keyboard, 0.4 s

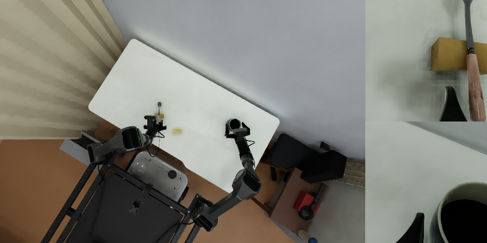R 331 1119 85, -11 51 85, 99 0 13, 100. L -153 1157 111, 20 81 55, 98 -21 -5, 38. Camera 1189, 0 100 10, 100 0 0

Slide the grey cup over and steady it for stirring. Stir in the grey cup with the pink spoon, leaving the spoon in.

L> a1
